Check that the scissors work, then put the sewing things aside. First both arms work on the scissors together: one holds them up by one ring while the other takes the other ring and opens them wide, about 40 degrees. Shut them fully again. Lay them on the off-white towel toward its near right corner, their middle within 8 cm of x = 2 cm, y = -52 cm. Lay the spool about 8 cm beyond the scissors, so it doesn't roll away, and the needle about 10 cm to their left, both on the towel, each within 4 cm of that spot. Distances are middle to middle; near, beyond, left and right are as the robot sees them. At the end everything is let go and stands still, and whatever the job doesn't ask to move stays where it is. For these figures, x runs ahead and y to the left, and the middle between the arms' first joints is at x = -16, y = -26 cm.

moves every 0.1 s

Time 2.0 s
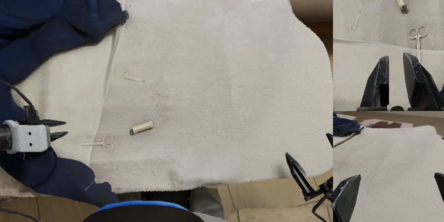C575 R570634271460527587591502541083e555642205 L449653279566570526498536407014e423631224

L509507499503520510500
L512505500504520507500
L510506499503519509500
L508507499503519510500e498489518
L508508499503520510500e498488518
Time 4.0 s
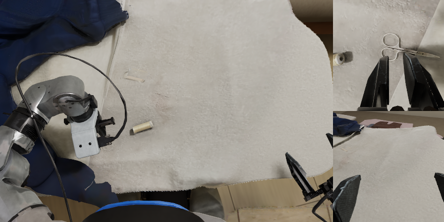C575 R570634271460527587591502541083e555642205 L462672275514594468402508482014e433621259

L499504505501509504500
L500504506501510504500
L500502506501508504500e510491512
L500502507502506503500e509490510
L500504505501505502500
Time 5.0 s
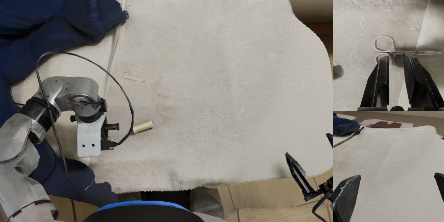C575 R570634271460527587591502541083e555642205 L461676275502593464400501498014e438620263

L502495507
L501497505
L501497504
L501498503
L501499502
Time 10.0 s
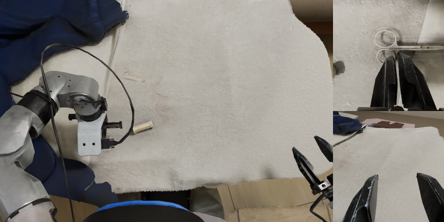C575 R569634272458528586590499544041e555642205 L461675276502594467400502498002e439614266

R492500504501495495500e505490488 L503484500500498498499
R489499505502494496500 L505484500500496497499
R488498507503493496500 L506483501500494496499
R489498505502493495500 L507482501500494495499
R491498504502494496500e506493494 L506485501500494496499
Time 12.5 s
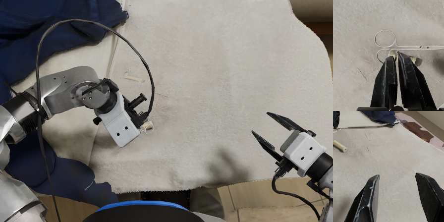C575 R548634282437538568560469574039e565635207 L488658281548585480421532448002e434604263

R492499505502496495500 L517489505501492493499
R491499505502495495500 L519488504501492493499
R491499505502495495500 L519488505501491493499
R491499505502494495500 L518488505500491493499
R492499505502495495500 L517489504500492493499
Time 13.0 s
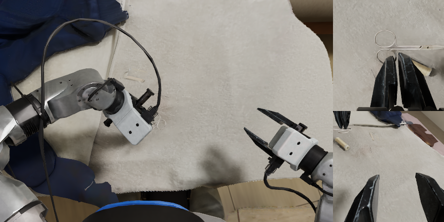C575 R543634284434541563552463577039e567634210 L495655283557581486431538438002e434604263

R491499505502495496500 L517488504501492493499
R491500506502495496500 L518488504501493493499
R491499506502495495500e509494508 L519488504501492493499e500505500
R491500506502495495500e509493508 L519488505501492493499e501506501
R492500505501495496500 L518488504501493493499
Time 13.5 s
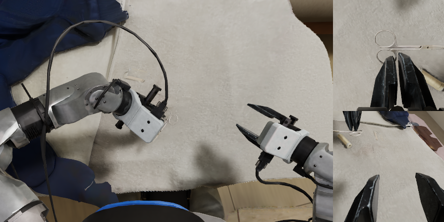C575 R539634286432544559543459580039e570633213 L502652284564576494442543431002e434605263

R492499505502495496500 L518488504501493494499
R493500506502495496500 L518489503500492493499
R493501507502495495500 L518488503500492493499
R493501507502496495500 L518488504501492493499
R493501506502496496500 L517489503501493494499
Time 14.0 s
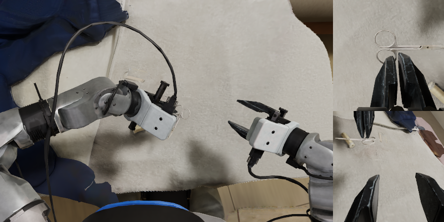C575 R535635288430547554534455583039e572632217 L509650286570571502455547424002e436606264

R494501506502496496500 L516489503501494494499
R495502506502496496500 L514489503501494494499
R497502505502497496500 L513489503501494494499
R497502505501498497500 L512490502501495495499
R497500505502498497500 L512490502501496495499
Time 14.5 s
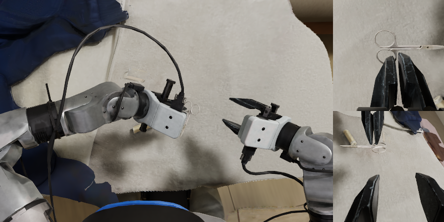C575 R532636289429550550527453584039e573632221 L514648287574567509465549421002e437606266

R498500505502498497500 L511491502501496496499
R499500505502498498500 L510491502501497496499
R498500505502498498500 L509491501501497496499
R498500504501498498500 L508490502501497496499
R499499503e504495503 L507492501501498497499
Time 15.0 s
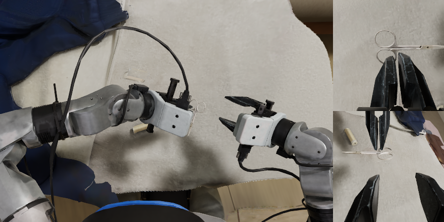C575 R530637290429552548522451585039e573631223 L517647288575565513471550419002e438607267

R500499504 L507492501502499497499
R500499504 L507491501502500497499
R498499503502500500500 L508491501502500497499
R498498504 L508491501
R498498504502499499500 L508491503502499498499
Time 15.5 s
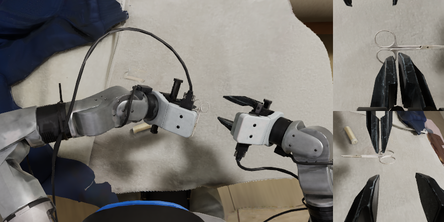C575 R529638291429552548521451585039e574630223 L519646288576564513472550418002e440607267

R498497504 L507490503502499498499
R499498504 L508490503502499497499e503504502
R499499505 L507490503502499497499e503504501
R500499505502500498500 L508491503502499497499
R501498504 L505492503
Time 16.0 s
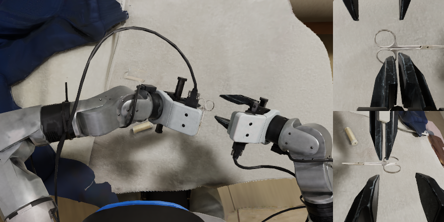C575 R528638291429553547519451585039e574631225 L521645288576563515474550417002e441608268

R502498503 L504493502
R501497503 L502493503
R501497503 L502493502
R501497503 L502493502
R502497503 L502493502
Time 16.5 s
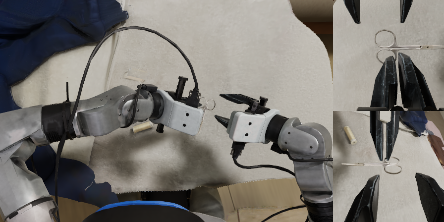C575 R528638292429553547519450584039e574630225 L521644288577562515475551418002e441608268

R501498502 L502495501
R501499501 L501497501
hold
hold
hold
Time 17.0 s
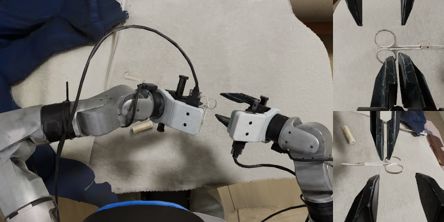C575 R528638292430553548519449584039e574630225 L522643289577561516475552418002e441608268

hold
hold
R499501500499501499500
R497502501499501498500
R496504501499501497500
R494505500498501497500
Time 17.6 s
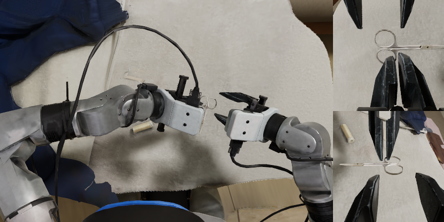C575 R528638292432554549520449584039e574630226 L522643289578561516475552418002e441608268

R495505500498501496500
R496503500499501497500
R496503501
R496503501
R495504502
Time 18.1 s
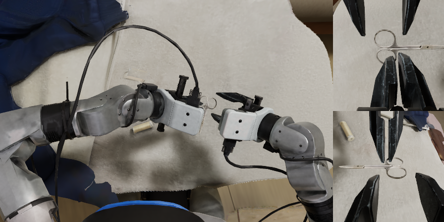C575 R527640293434557549519450584039e574630227 L522643289578561516475552418002e441608268

R495504502
R495504502
R496504502
R498503502
R499501501
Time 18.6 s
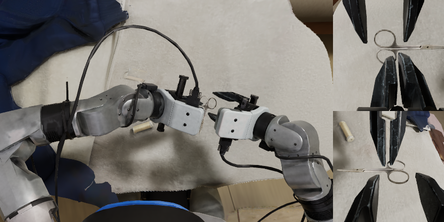C575 R525641293434557549519449584039e574630228 L522643289578561516475552418002e441608268

hold
hold
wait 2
R499501500499500500482
R499501500499500500482
R499500500500500500490
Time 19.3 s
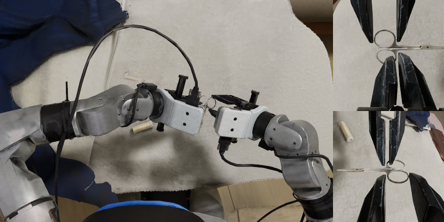C575 R525641294434557549519450584024e574630229 L522643289577561516475552418002e441608268

hold
hold
hold
R500500499500499500507
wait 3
R502499498504504502500
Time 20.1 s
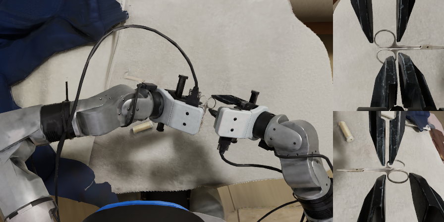C575 R525641294434557550520449584024e573630228 L522643289577561516475552418002e441608268

R504498496508509504500
R505497495511513506500
R505496496512513505500
R504497498509508503500 L501498500
R503497498508507502500
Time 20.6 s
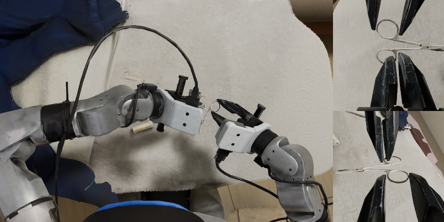C575 R527640292439544566536441573024e570634217 L522644289577561516475552418002e441608268

R503498497508508503500
R503499496508509503500
R503499496507508503500
R502500496507508503500
R502500496507508503500
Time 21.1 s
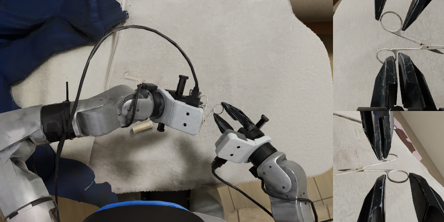C575 R529639290447532578548435559024e565636208 L522643289578561516476553418002e441608268

R501501497505506502500
R501501497505506502500
R502501496506507503500
R502501496507509504500
R501501497505506503500
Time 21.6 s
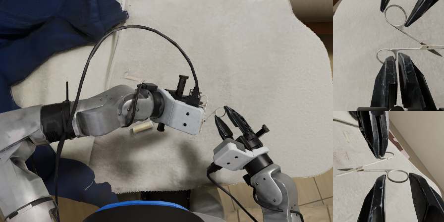C575 R531638288454522586556432548024e560636201 L522643289578561516476553419002e441608268

R501501497505506503500
R501502496506507503500
R501502495507509504500
R501502497504506503500
R500502498501503502500
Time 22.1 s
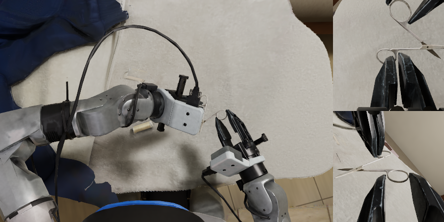C575 R531638287461513591562431537024e555636197 L522643289577561516476553419002e441608268

hold
hold
hold
hold
hold
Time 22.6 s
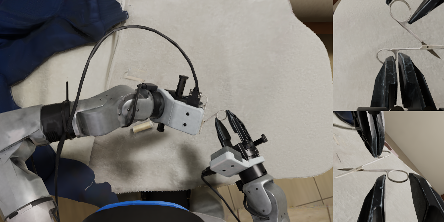C575 R531639287461513591563431536024e555636197 L522643289577561516475552418002e441608268

hold
hold
hold
hold
R499500503496495498505
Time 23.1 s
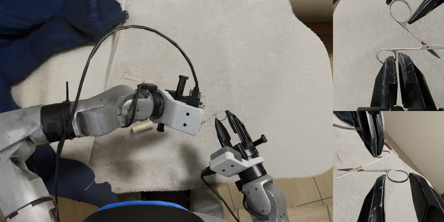C575 R531639287461513591563432537024e556636197 L522643289577562516475552418002e441608268

R497500505491490496500
R497500507488487494500
R497500506487487494500
R498500504491492497500
R499501503492492497500
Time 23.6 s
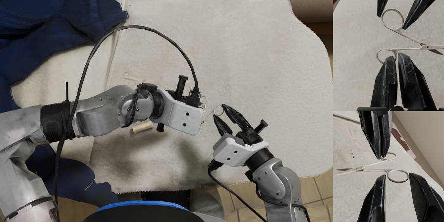C575 R530639290450529581551434555024e563636205 L522644289577562516475552418002e441608268

R498501504492492497500
R498500505492491496500
R498501504492491497500
R498500504492491497500
R498501504492491496500
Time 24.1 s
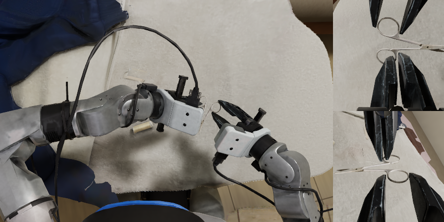C575 R528640292442542570538439569024e569635215 L522644289577562516475552418002e441608268

R499500503494494497500
R499500502494494498500
R498500503493493497500
R498501504492491496500
R498501503494493498500
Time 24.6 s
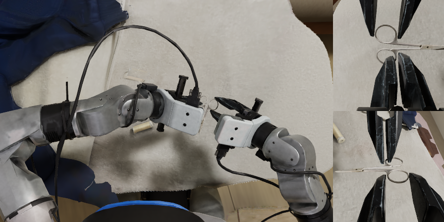C575 R526640293437551559528444578024e572632223 L522643289577561516475552418002e441608268

R498501502494493498500
R498501502493492497500
R497501503492491496500
R498501502494494498500
R499500501497496499500
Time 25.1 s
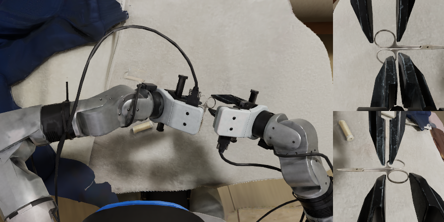C575 R525641294435558548518450585024e574630229 L521644289577562517476552418002e441608268

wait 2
R500498500
R500498501
R500498501
R500498501
R500498500
R500498500
R500498500 L501499500500501500514
R500498500 L501499500500501500510
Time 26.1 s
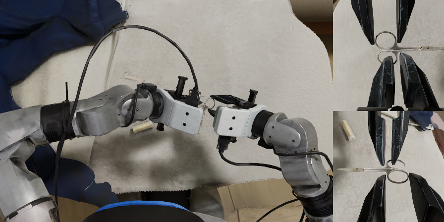C575 R525642294434559547518451585024e574630230 L521644289577562516475552418006e441608268

R501498501 L500500501500500500506
R502494504 L492510505499496504500
R502495504 L492510505498496504500
R502495503 L494508502498498503500
R501497502 L497505501
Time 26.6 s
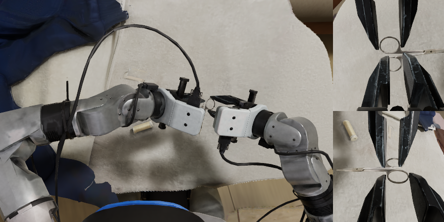C575 R525642293434560546516452586024e574630230 L522642289578560516475553419012e441608268

R501497501 L498504501
R500498501 L494499499
L491493497
L490489495
L494486493
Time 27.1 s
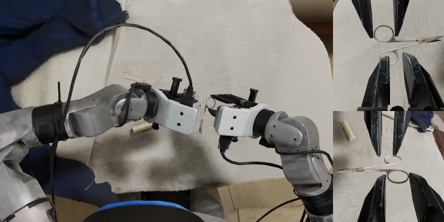C575 R525641294434559546516451586024e574629230 L518642288577562516475551418012e439607267

L492488497500501501500
L489492500499500503500
L487494503498500504500
L488495503498500504500
R504503498498502501500 L490499505498500505500
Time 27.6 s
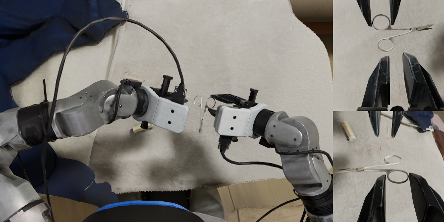C575 R525641294434559546516451586024e574629230 L513640288573567514472547417012e436604265

R508504497497504503500 L492503508498500505500
R511504496496505504500 L492507510497499506500
R511503496497505504500 L493509511497500506500
R509503496498504503500 L495507509499500505500
R510504495498504503500 L496506510500500505500
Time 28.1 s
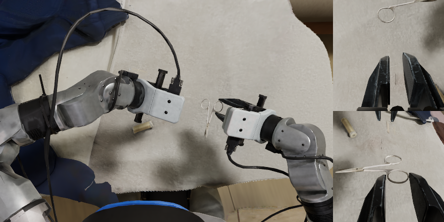C575 R529643292435559548525456586024e574630225 L509644291566574510469539413012e437603266

R512504495497505503500 L497505509500500504500
R514505494496505503500 L496505509499500504500
R514504494497505504500 L496505509499500504500
R515505493497505504500 L496505509500500505500
R514505493497504504500 L497505509500500505500
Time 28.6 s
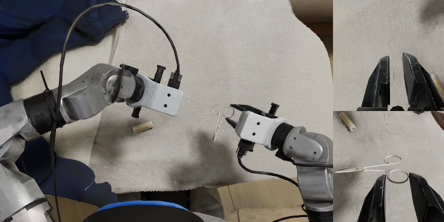C575 R535646290436558550533462586024e573631220 L507648294561579508468534412012e439604267

R511503495498503503500 L497503508500500504500
R511503495498503503500 L497504508500500504500
R512504494497504503500 L497504509500500504500
R514506493496505504500 L497505509500501504500
R514505493496505504500 L496505510500500504500
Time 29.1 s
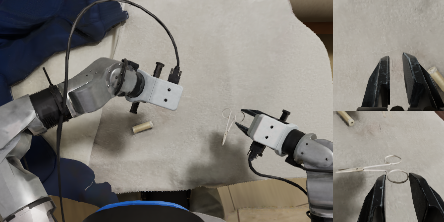C575 R542648288437558552541468585024e572631215 L505652297555583505466528410012e442604268

R514505493497505504500 L496504510500500504500
R514505493497505504500 L496504510500500505500
R511504494497503503500 L497503508500501504500
R511504494497503503500 L497503509500501504500e506504503
R512505494497504503500 L497504509500500504500
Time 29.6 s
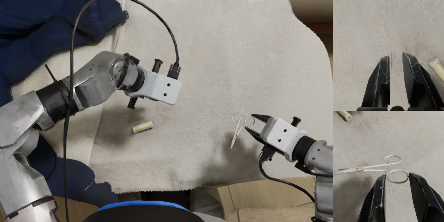C575 R548651286438558554548473584024e571631212 L503656299549587502464523409012e444605270

R514506493497505504500 L497504510500500504500
R514506492496505504500 L496504510500499504500
R514506492496505504500 L496506510500500504500
R514505492496505504500 L495507509499500505500
R511504494497504503500 L496505508500500504500
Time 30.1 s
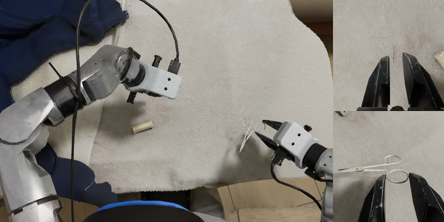C575 R554653283440558556556480581024e570631209 L501659302543590500464518408012e447607271

R511505494498504503500 L496506507499500504500
R511507494497504504500 L497506506499500504500
R512508493497504504500 L498507506499500504500
R511507493497504503500 L497507506500500504500
R509507493497504503500 L498507505500500504500
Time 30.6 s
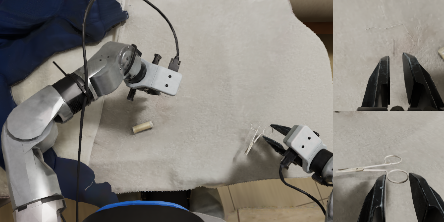C575 R559656281441557557561485578024e570631208 L500662304539592498464513408012e450608272

R508506494497503503500 L497506504500500504500
R508505495498503503500 L498505504500500504500
R507504495498503503500 L498505504500500503500
R506504495498502502500 L498504504500501503500
R504503496 L498502504
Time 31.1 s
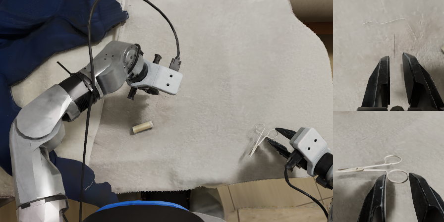C575 R562659280442557558565490575024e569631207 L499665305534594497464510407012e453609273

R502504497499501501500 L499502503
R501505498 L500502502
R500506498499501501500 L501503501500500501500
R500507498 L500503502
R500506498 L500503502
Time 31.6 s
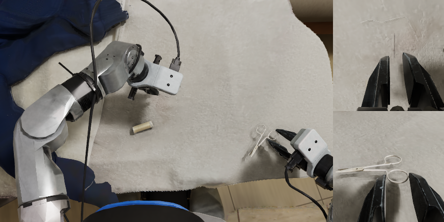C575 R563660280442557558567492574024e569632207 L499667305533594496464509407012e454610273

R500506498 L500502502
R499507498499500501500 L500502502501501502500
R499507498 L500503502
R499507498 L500503502
R499507498499500500500 L500503502
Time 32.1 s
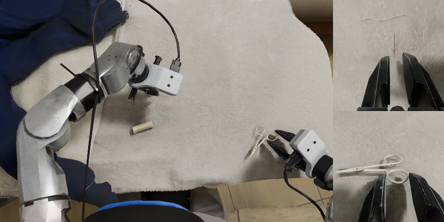C575 R563663279442557559567493573024e568633208 L498669305532595495464508407012e455611273

R499507498 L500502501
R499506498 L500502501
R499504498 L500501502
R499502499 L500500502
R498501499 L501499502
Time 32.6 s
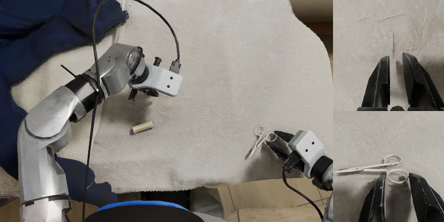C575 R564664279443557559568493573024e568633208 L498670305532595495464508407012e455612273

R498502499 L501499502
R499501499 L501499502
L501499502
L500498502
L500498501
L500498501
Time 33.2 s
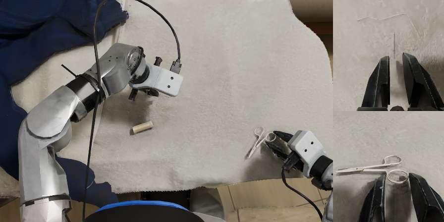C575 R563665279442557558567493573024e568633208 L498670305532595496463508407012e455611273

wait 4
R500501500
R500501500
R500502499
R501503499
R500503500
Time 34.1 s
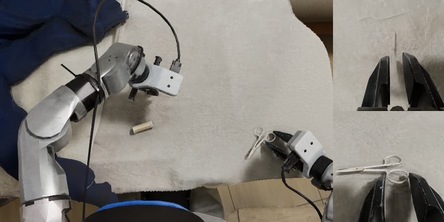C575 R563665279442557558567492574024e568633208 L498669306532595496463509407012e455611273

R500504500
R500504499
R501504499
R501504499
R501505500
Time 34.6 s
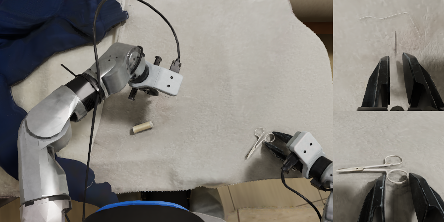C575 R563665279442557558567492574024e567633208 L498669306532595496463509407012e455611273

R501505500
R500504500
R500500500
R500500500500500500500
hold
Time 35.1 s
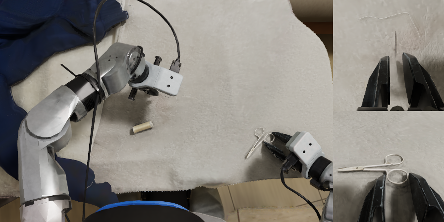C575 R563666279442557558567493574024e567634208 L498669306532595496463509407012e455611273

hold
R500500501499498500500
R499499502498496501500
R498500503498493500500
R497500504498490500500
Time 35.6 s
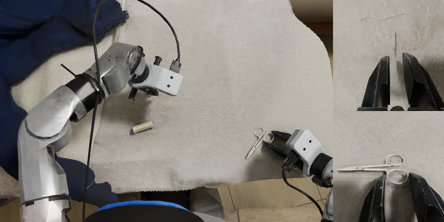C575 R562666280439558553562494578024e569633211 L498669306532595496463509407012e455611273

R496500504498488500500
R496500504498488500500
R496500503499488500500
R497500503499488500500e511490516
R498500502500492500500e509491510
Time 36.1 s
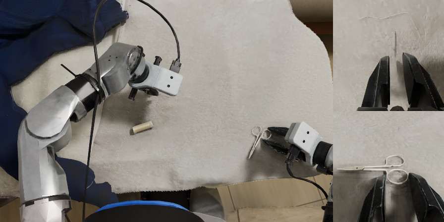C575 R561666281431560540547495588024e572632217 L498669306532595496463509407012e455611273

R498500501500496501500
R497500501
R498499502
hold
hold
hold
